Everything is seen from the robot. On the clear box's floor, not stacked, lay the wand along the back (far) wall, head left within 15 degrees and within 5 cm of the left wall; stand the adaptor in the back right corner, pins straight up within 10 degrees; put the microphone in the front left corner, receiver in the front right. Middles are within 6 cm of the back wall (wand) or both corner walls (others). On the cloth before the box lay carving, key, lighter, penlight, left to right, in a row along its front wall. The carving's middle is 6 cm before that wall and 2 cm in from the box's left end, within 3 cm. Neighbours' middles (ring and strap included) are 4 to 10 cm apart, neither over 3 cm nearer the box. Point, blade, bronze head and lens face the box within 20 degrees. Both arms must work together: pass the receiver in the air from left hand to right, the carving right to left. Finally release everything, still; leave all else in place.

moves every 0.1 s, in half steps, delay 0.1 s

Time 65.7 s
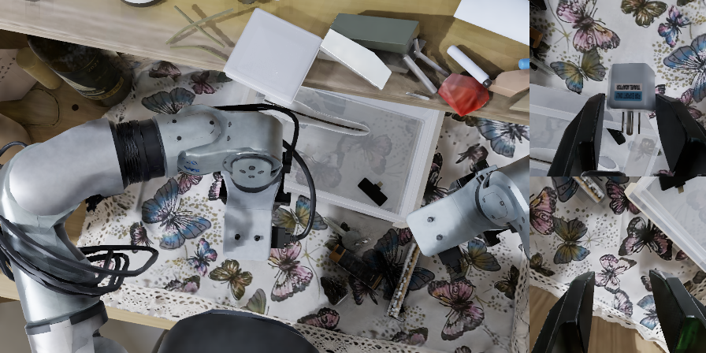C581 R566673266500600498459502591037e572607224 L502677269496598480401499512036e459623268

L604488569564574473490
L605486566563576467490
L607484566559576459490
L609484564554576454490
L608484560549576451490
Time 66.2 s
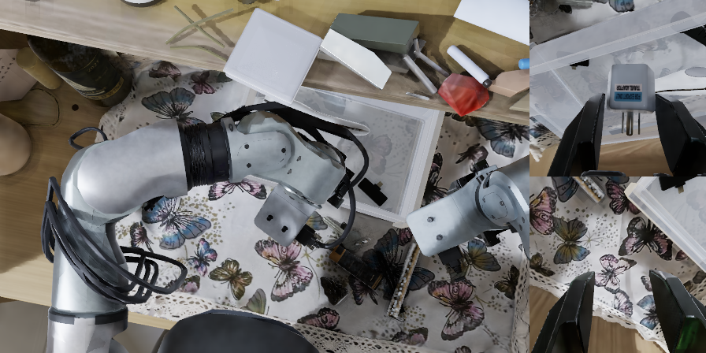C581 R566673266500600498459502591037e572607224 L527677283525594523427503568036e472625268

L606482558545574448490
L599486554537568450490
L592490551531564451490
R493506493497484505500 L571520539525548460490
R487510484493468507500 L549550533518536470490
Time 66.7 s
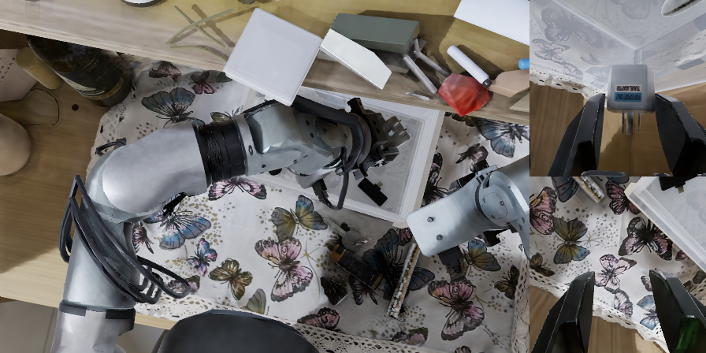C581 R566674265499600497459502591037e572608225 L547680293567572519468505595036e476633268

R474518475486444513500 L528558519513522481490
R467520470484430513500 L516552517510510490490
R462524465478418515500 L507540513507504496490
R461524459476410515500 L507532507506502499490
R465524460476416511500e488532541 L504520507506502499490
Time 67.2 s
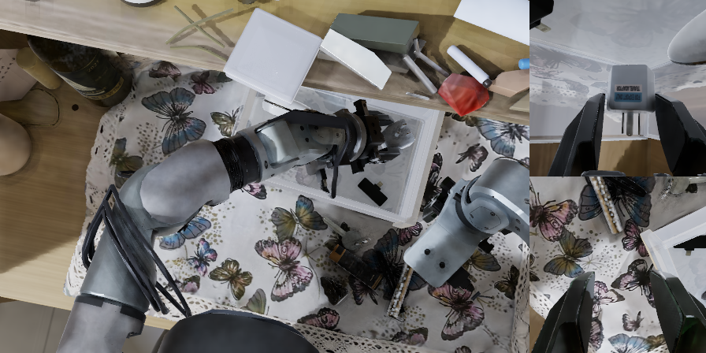C581 R558679260495598481418507557037e570611230 L550694295574566516476504597036e480643266

R472518463477424509500e489532535 L505514505
R479512476485442505500 L505502505
R483506485488454502500 L507494503
R492504489494474499500 L504492501502504500514
R498500492496488501500 L506492499502504500514
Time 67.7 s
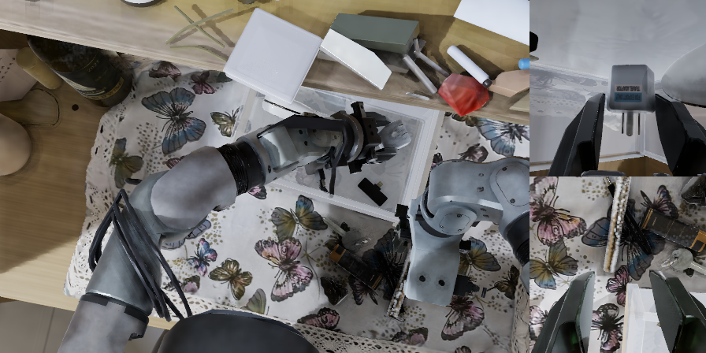C581 R553683255502595468402508520037e568615237 L550697295574566516476503597036e481646265

R501498496 L506492499504502499512
R501498496 L506492499
L506492499
L502492502
L502494502
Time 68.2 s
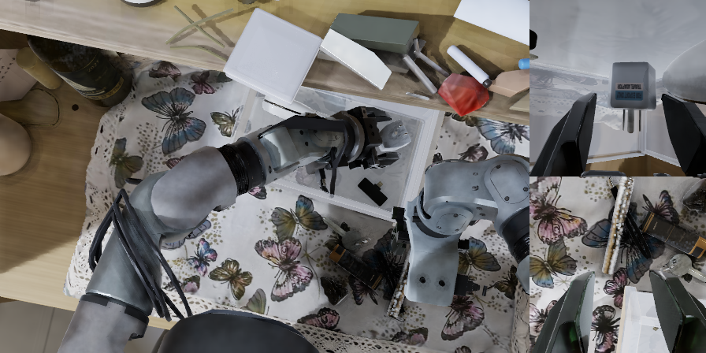C581 R553683255503594467402508516037e567616237 L551697295574565517477502597049e482646265

hold
hold
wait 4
L500490500
L500478500
R481506496496484499500 L500470498
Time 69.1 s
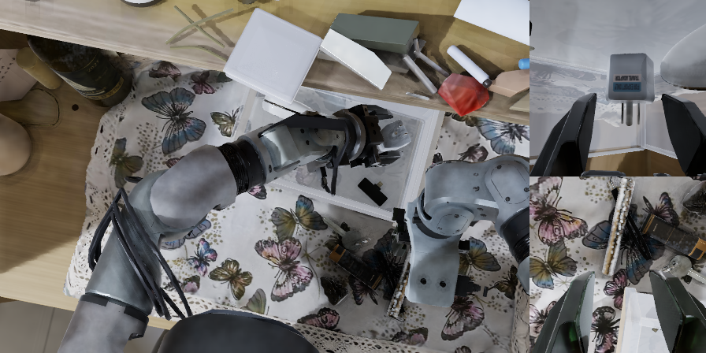C581 R553683255502594467402508516037e567616238 L551695296574565517477500597049e481645265

R464510493489468498500 L499466496
R440516488483446495500 L495460495494500501500
R428518486480434494500 L489452496494500501500
R413522485478422492500 L458452504491502504500
R407522484478418490500 L431454512487502509500
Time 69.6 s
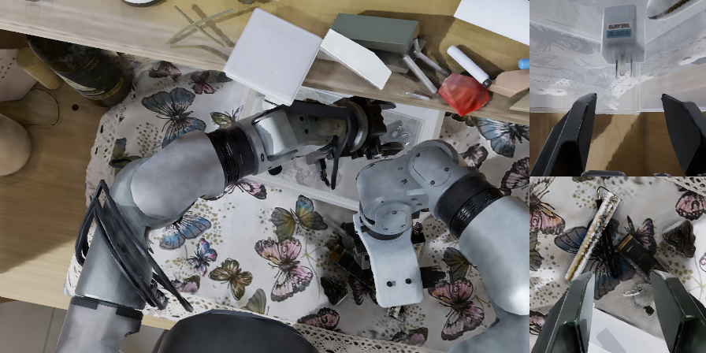C581 R541687252519590460403511479037e556619246 L549685297573566517477500597049e477638267

R411520485481424487500 L409466516484502511500
R424518489485432487500 L405480513482504514500
R444512497489448488500 L418490510484504511500
R460508502494460489500 L435492509488502511500
R481502506499480494500 L464498503493502506500
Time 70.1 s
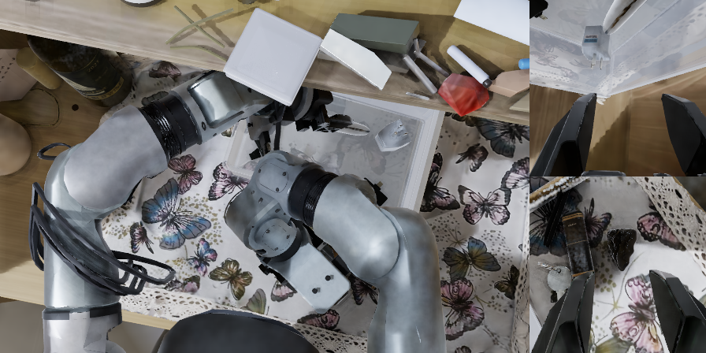C581 R521692248548581466430511429037e530628254 L530678302568572510477507597049e466629269

R493498506502494498500 L482502502
R501496506 L496504499
R501496506 L496504501
R501498506 L496502501
R501498506
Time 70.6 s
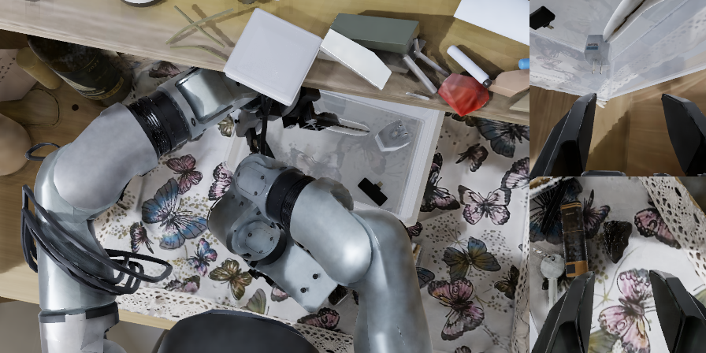C581 R519692248551580468435511425037e526629253 L527677303567574508478509597049e464628269

hold
hold
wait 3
R511516492
R520532488
R525544485
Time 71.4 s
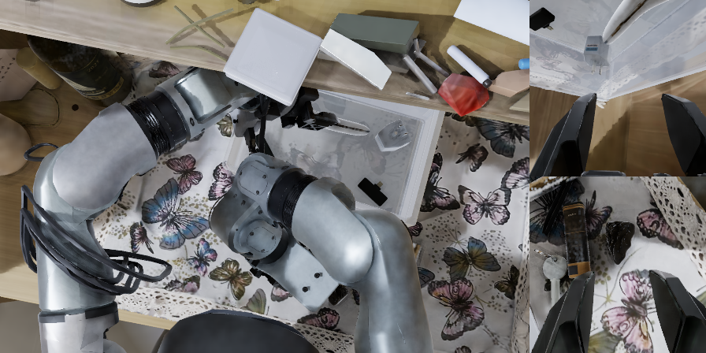C581 R521693248551580468435512425037e526630254 L527678303567574508478509597049e464628269

R522544487
R518538490e512520500
R514532491e508514498
R515526495
R511522494
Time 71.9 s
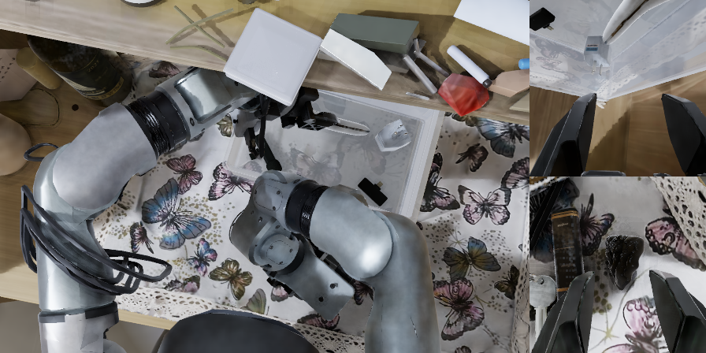C581 R526701245551580468435512425037e531635254 L527678303567574508478509597049e464628269

R507514496502500500462
R502508498502500500462
R500506498500500500478
R498506498500502500479
R497506496500502500479
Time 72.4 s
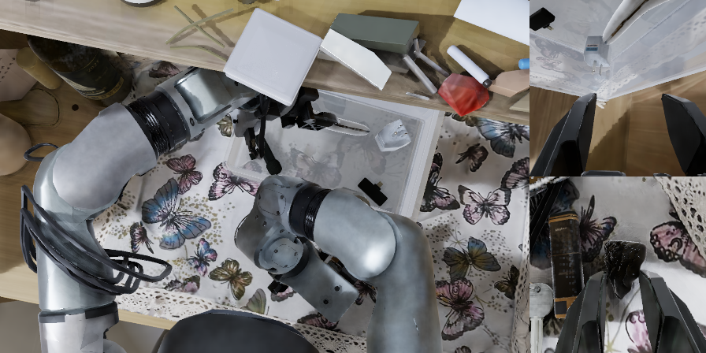C581 R527703245552580469436512424021e532636253 L527678303567574508478509597049e464628269

R499506496500502500479
R499504496
R499504496
R500504498
R500504498
R500504498
R500504498
R500504498
R500504498
R499504496
R500504498
R500504498
R500504498
R499504496
R499488496
R500474498
R500458500500514500490
R501452504502528500490
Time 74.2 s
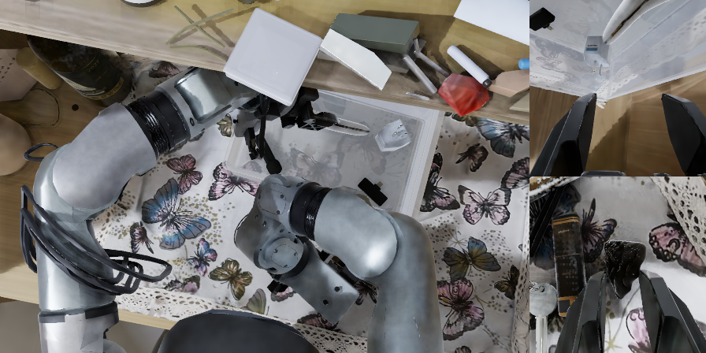C581 R527699245551580468434513426021e533633254 L527678303567574508478509597049e464628269

R504460507504550499490
R502468510504566499490
R503474514504580499490
R502474522505588497490
R503474524505592495490
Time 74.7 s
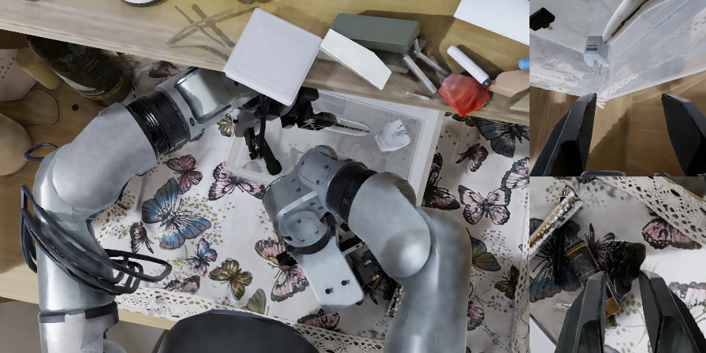C581 R529693247535580452409516461021e539625254 L527678303567574508478509597049e464628269

R503474526505594493490
R503474526505594493490 L495494476498500502500
R504474528505594493490 L490488453497500505500
R502472528502592491490e556478474 L489478415493502506500
R502472528500592492490e557480470 L490470390493504506500
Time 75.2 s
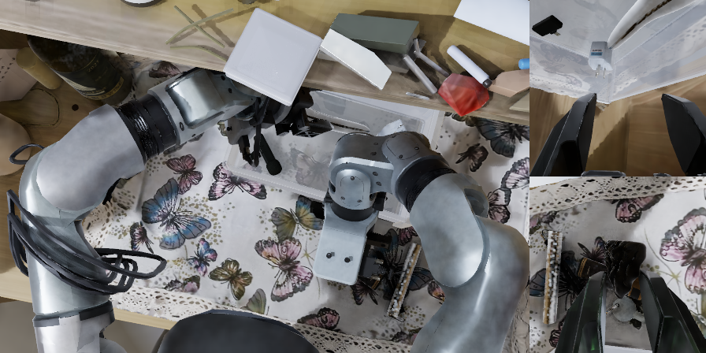C581 R532688251500581441408522531021e549619251 L524677299565575509476509597049e460626268

R498472529500592492490 L485468366489504506500
R497474527498588492490 L482466351487504509500
R499476527499580494490 L482468353487504509500
R500478522497572496490e535484471 L482470361487504509500
R500482518498554498490e529492474 L494490387489504506500e493502497
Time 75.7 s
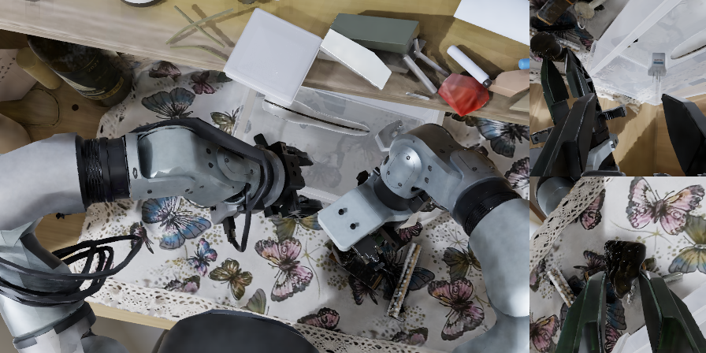C581 R534683255469582451448529581021e559614244 L520669272561579504476513596049e451619265

R495484517500542498490 L504506409491502504500e508514509
R493488514502522500490 L520522449494502501500
R494490509502510502490 L528530476
R496492509 L522524496
R496492509 L509512506
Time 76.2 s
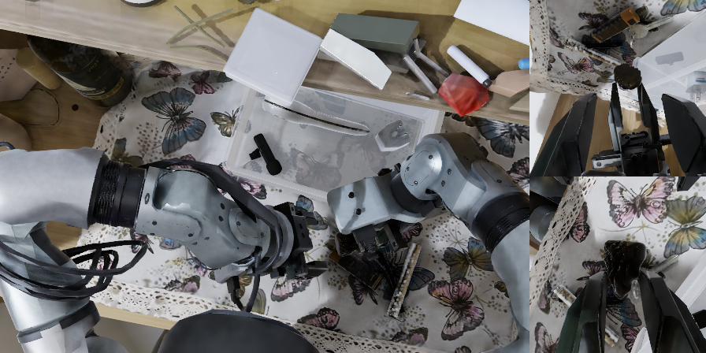C581 R535681256460582458469531590021e562613241 L522672257559581499478517596049e453621266

R496492509 L503502504
R495492507
R495494507
R497496505
R496498503
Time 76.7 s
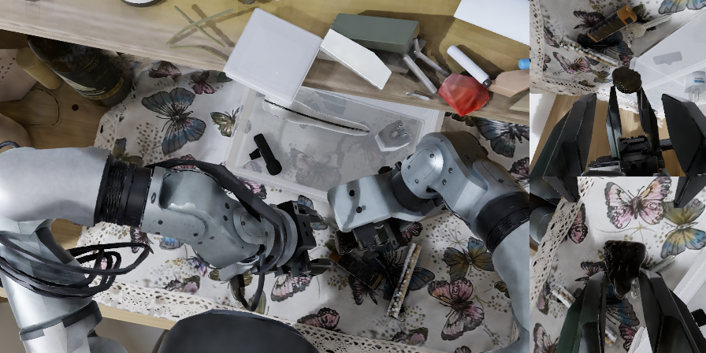C581 R534681257460582459469530590021e562613241 L523673258559581500478517596049e454622267

R498498500
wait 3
L513516502
L525530503498498500500
L529536504
L524530509
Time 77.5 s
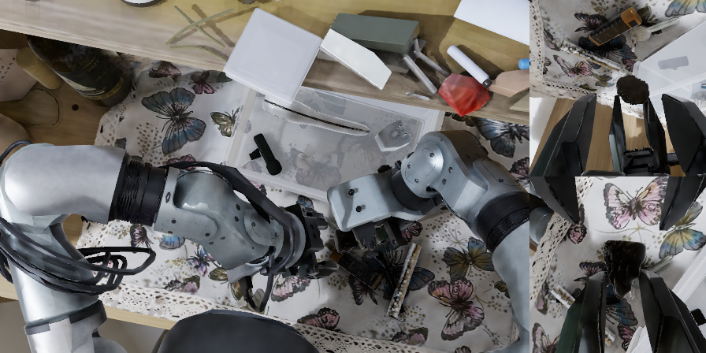C581 R534681257459582459469530590021e562613241 L526677257558581498477518596049e457625268

L520524506
L515518505
L509510504
L503502504
L500500502500500498460
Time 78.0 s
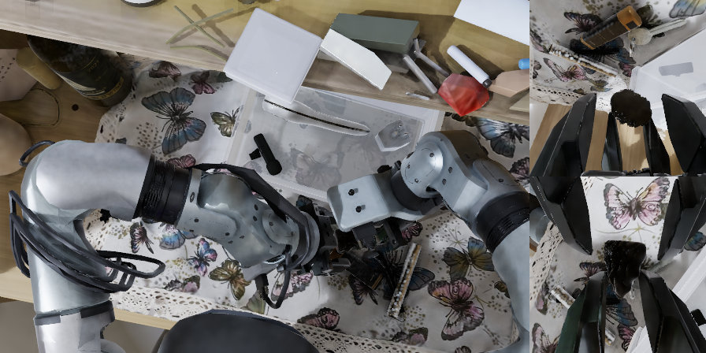C581 R534680257459582459469530590021e562613241 L529681258559581499476518596049e461628269

L500500500500502498460
L500498500500502500466
L500498500500500500472
L500498500500500500472
L500498500500500500472
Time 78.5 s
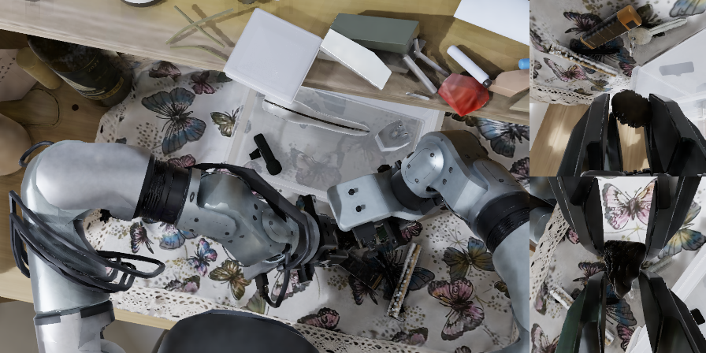C581 R534680257459582460469529591021e562613241 L529681258559581499477518596029e461628269

hold
hold
hold
hold
R500500500500500500514
R500500500500500500514
R500500500500500500511
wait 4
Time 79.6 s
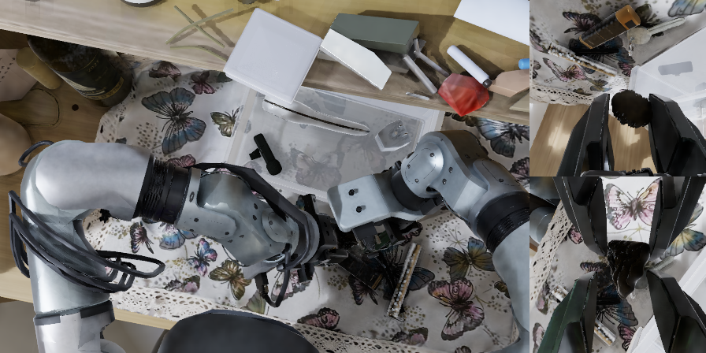C581 R534680257459582459469530590034e562613241 L529681258559581499477518596029e461628269

L490488500
L480476500
R500504500501486496500 L459484500502484502490
R500506500504472491500 L447498499503468505490
R502510502509450486500 L429520504504446507490
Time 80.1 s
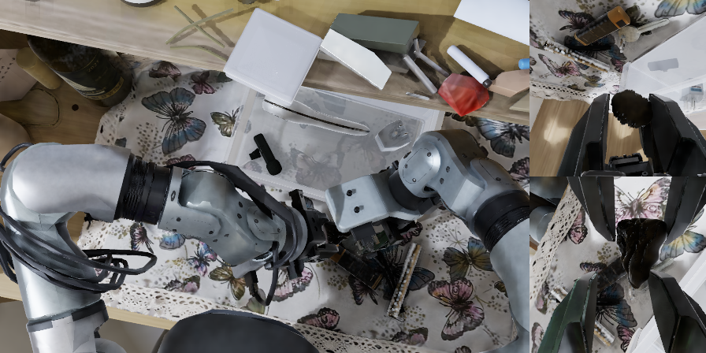C581 R533681257463582457463530588034e560613242 L523678261558581508467515593029e455628267

R505510503511438484500 L418538508502434512490
R505512503516424480500 L404552511503420514490
R507512505520418480500 L401552514503414516490e461578479
R507514505523412483500e472498514 L406548517505416515490e467580476
R505516503524410485500e480500510 L414542519505424513490
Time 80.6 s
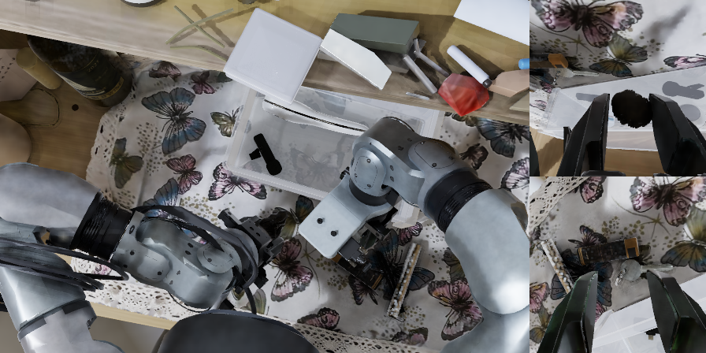C581 R534683258496590456428528564034e554612247 L504688263537587534423508563029e446637264

R503514505527410491500 L435536519506440509490
R501516504527410492500 L445542509504454507490
R501514506528408496495 L468542504503474504490
R499516504529408500495 L486542501502488502490
R499516504527408505500 L498534498
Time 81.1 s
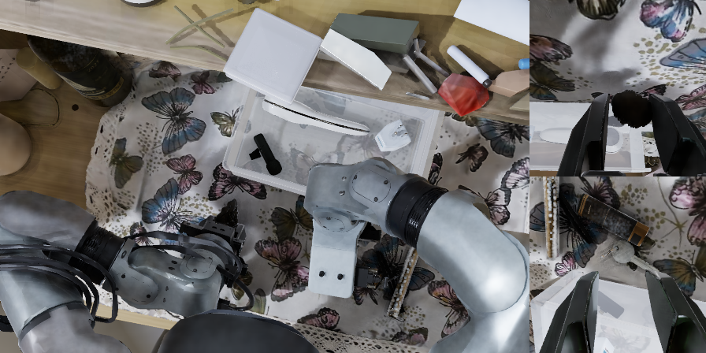C581 R533686260523596482404525510031e550611248 L491697266514587547404501528029e442648259

R497516505526408507500e527506491 L499530496
R497514507525408511500e536514489 L499518494
R493514506523410514500 L500510492
R493512506521418514500 L502506489498504500524
R493512504517428513500 L502506487498504500524
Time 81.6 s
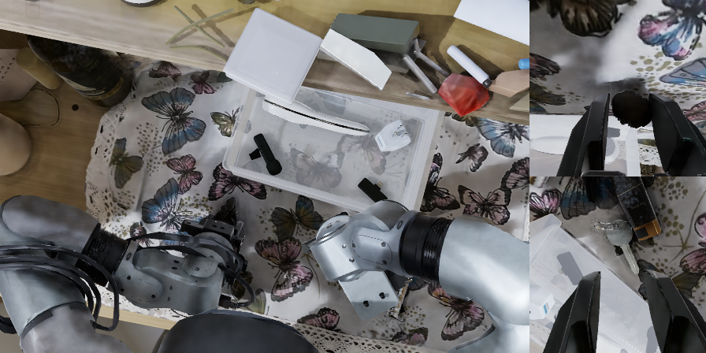C581 R531688262516598514415521452029e556611245 L491701267513587548404500527031e442651259

R494510501511442512500 L500504488498504500519
R496508499508454509500 L500504490
R498506498505474505500 L500502492
R497506496502488502500 L501502494
R499504496 L501502494
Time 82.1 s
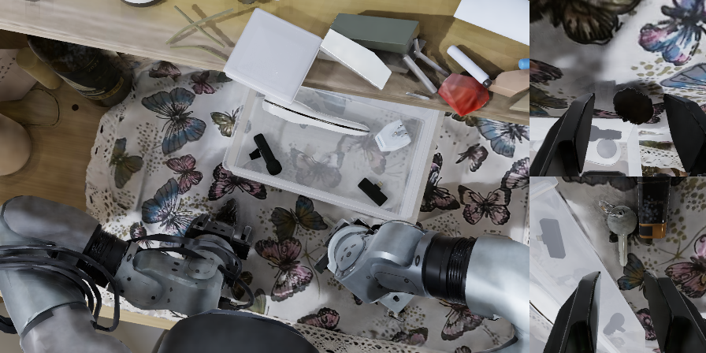C581 R529689262502597525434520427029e561612242 L491702266514587547404500528051e442651259

R499504496
R500504498
hold
hold
hold
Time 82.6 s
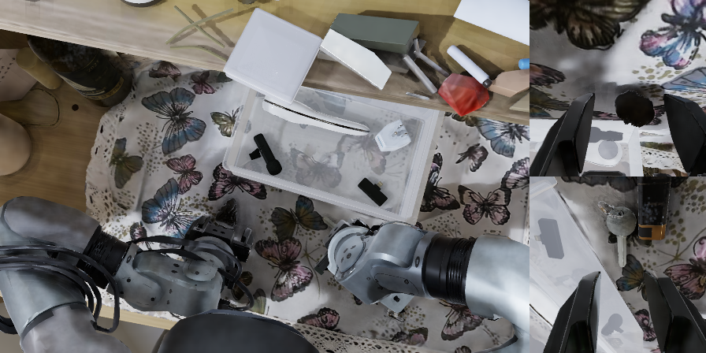C581 R529690262501597525435520427029e560613243 L491702265514587547404500529051e442651259

hold
R493516507491496498492 L502484508
R487534517483494495492 L503470514
R492544522484496493494 L505448524
R498546523489500494500 L506436529
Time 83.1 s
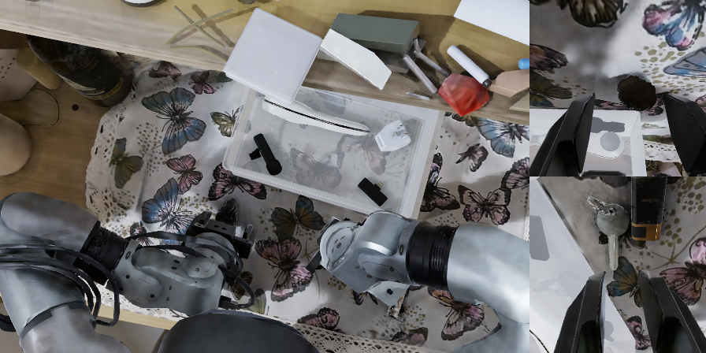C581 R526695263502599517438515423021e557615246 L492697268515586548404501529051e442646260

R506540517495502497500 L498422539494496501500
R507532515 L489414545488494502500
R506524511 L457436550476490505516
R502520510 L429462551469486506516
R502512508 L410488549462484506519
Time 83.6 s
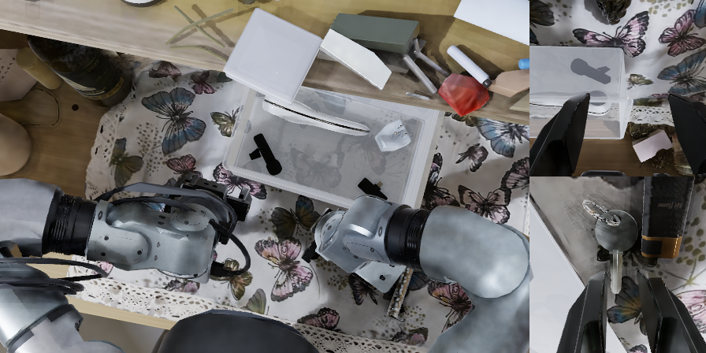C581 R527703265504599514439513422020e554621249 L485682279509590542403499524066e437631259

R502504508 L411498544462486504512
R502504508502502500480 L433512532472488502510
R502504508502502500480 L454520524482490500505
R503502505502502500492 L478516513491494498500
R503502504502502500492 L488504511498494498500
